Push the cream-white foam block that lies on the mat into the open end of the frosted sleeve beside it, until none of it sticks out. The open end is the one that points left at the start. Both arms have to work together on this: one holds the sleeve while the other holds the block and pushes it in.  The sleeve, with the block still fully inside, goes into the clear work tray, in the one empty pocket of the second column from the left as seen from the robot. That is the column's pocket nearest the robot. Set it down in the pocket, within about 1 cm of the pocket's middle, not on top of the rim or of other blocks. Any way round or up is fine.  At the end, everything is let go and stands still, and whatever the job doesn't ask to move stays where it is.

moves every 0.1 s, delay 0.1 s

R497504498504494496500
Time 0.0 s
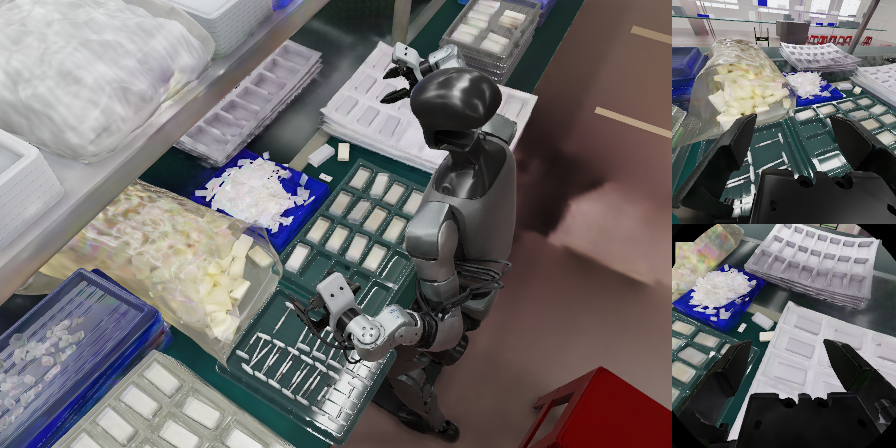C553 R528719522419557513515498599082e586716492 L488723386441525577578495562082e550732367

R494507495507488491500
R492510494510484487462
R491509495512483487462
R490509494512482487475e505481509
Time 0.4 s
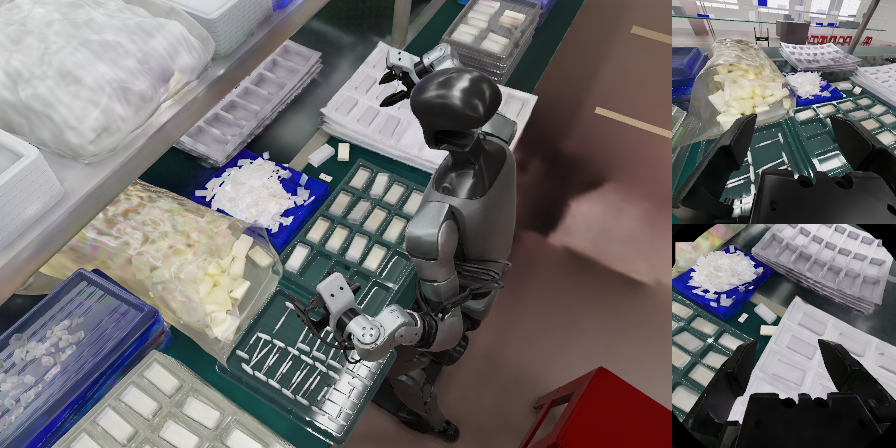C553 R526723520425566506498489599050e587713493 L488723386441525577578495562082e550732367

R491508495512482487494e504478510
R491508494512483488500
R490509494511483488500
R491508495512483488500
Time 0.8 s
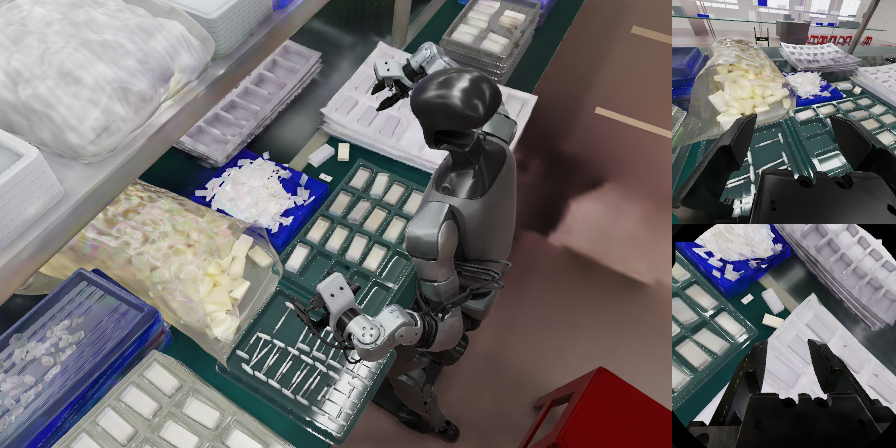C553 R523726517435576499475479594045e586707496 L488723386441525577578495562082e550732367

R492508497513483487500
R493509498513484487500e492480507
R493508499513484487500e491479507
R494509498512484487500
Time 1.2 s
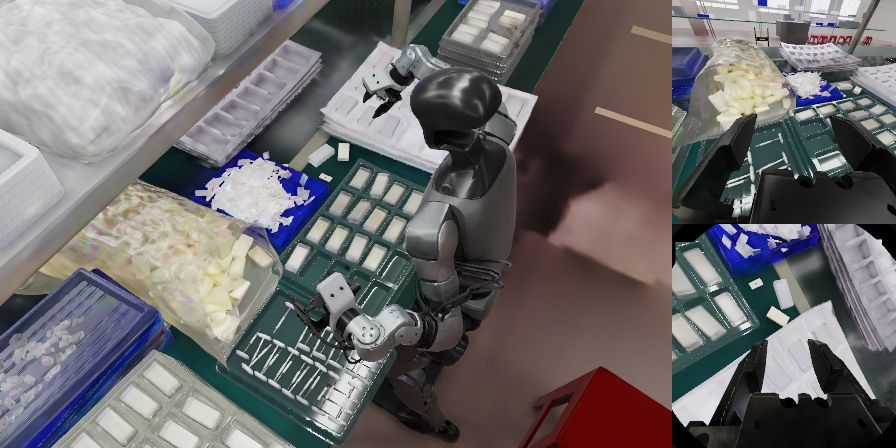C553 R520729515448585499452472583045e582703498 L488723386441525577578495562082e550732367

R493510497511483487500
R494509499512484487500
R493508501513484488500
R493509499513484488500
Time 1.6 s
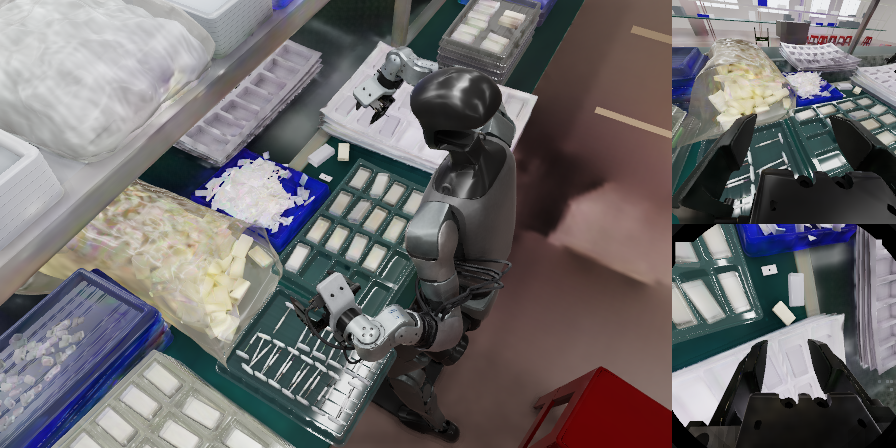C553 R517733513462592500432472567045e577698499 L488723386441525577578495562082e550732367

R492509498513484488500e482488501
R491508499513484487500e481487501
R492509499512484487500
R493511499511484487500
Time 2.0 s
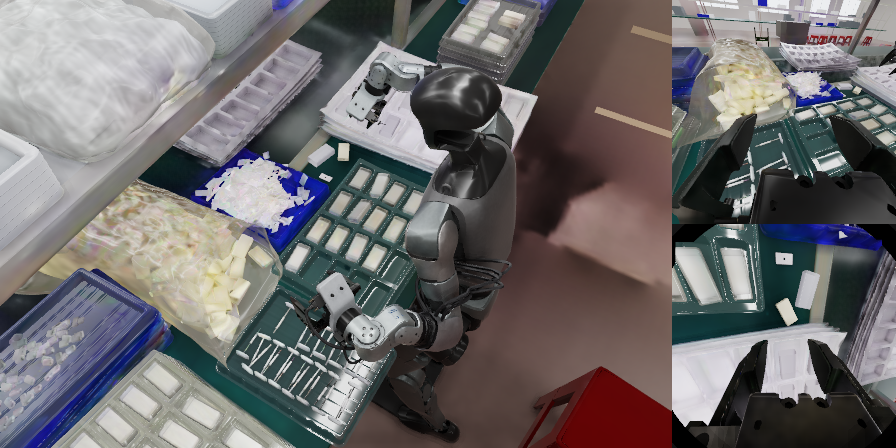C553 R514737510476597506415476548045e571696499 L488723386441525577578495562082e550732367

R492509499512483488500
R491506499513483488500
R490505500513484488500e478490495
R490509500513484489500e478490494
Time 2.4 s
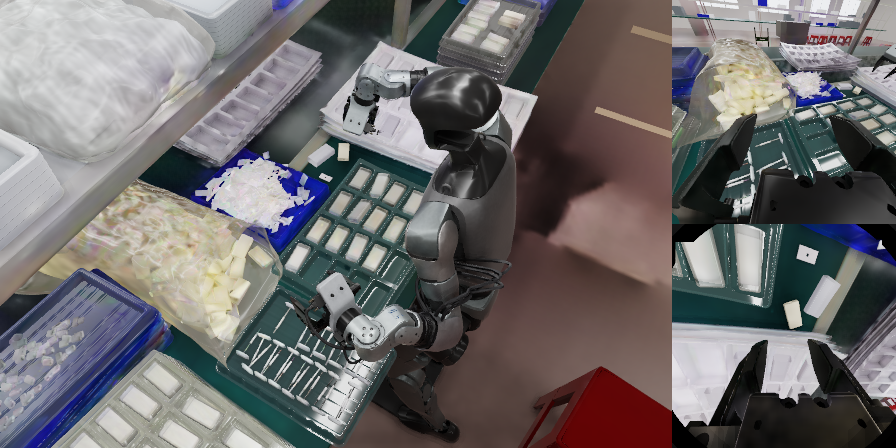C553 R511741508489598515404485525045e564695498 L488723386441525577578495562082e550732367

R490515501512485489500
R492521500506490492500
R491518505504496498500
R492513508503500501500
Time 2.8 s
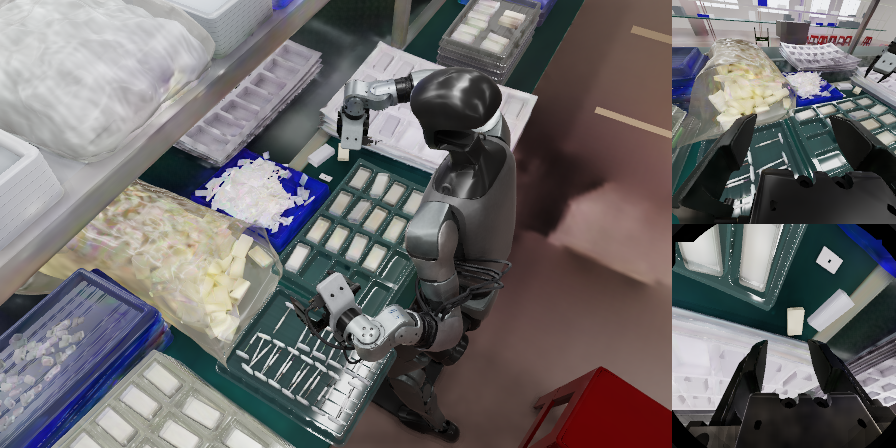C553 R509748508497598522401495511045e558695496 L488723386441525577578495562082e550732367

R493510506
R493507505e494498497
R494505505e495497498
R494505503
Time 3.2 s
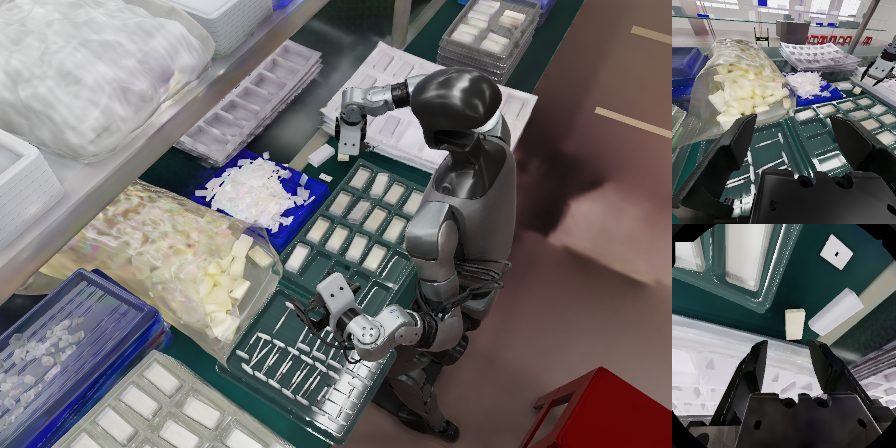C553 R509752509497597524401495511045e556697495 L488723386441525577578495562082e550732367

R493505501
R493503502
R494503502
R495501502
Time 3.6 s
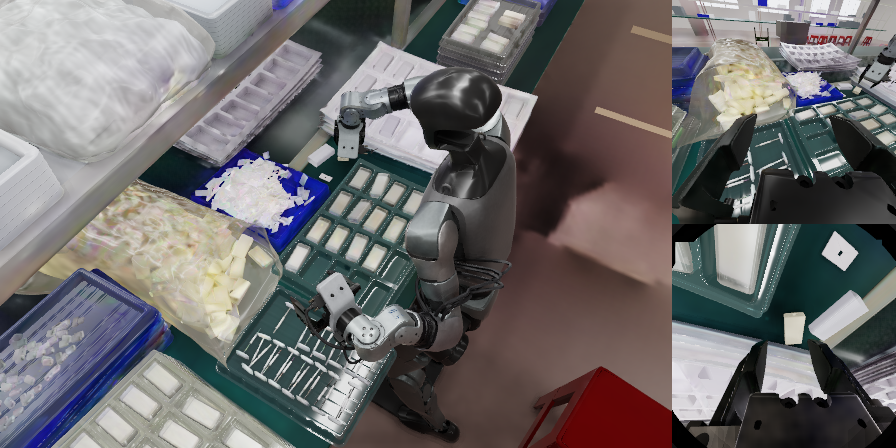C553 R508755509497597524401495511045e554697494 L488723386441525577578495562082e550732367

R495498501
R495496501
R495496501
R495496501
R495496501
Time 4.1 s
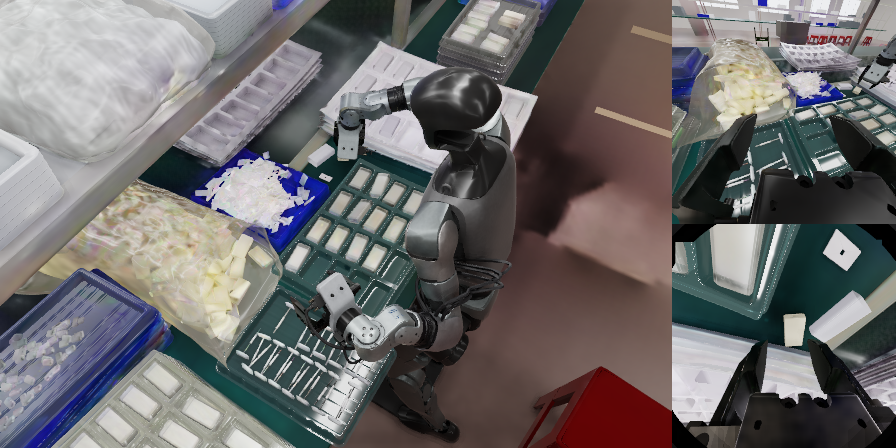C553 R508756509497597523401495511045e554698494 L488723386441525577578495562082e550732367

R495496501
R496496500
R497497500
R498498500
